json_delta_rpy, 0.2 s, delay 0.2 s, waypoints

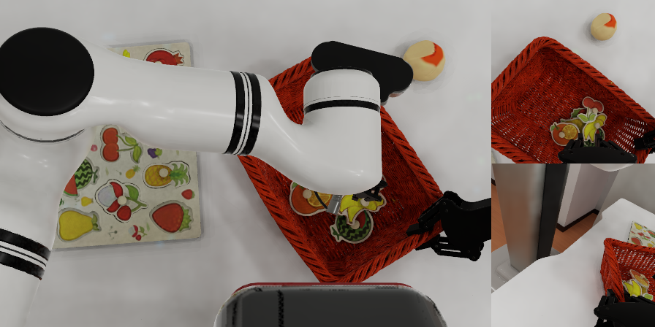R 174 -174 80, -19 72 -67, 81 51 31, 14. L 234 -77 97, -7 -12 -99, -36 -92 13, 22. Camera 139 39 851, 17 2 -99, 1 -100 -2

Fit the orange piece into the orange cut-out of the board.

{"right": {"position": {"x": 0.3, "y": 0.3, "z": 0.3}, "rotation": {"roll": 0.0, "pitch": -0.4, "yaw": -0.3}, "grip": 0.16}, "left": {"position": {"x": 1.2, "y": 4.6, "z": -1.0}, "rotation": {"roll": 0.6, "pitch": 0.9, "yaw": 9.1}, "grip": 0.37}}
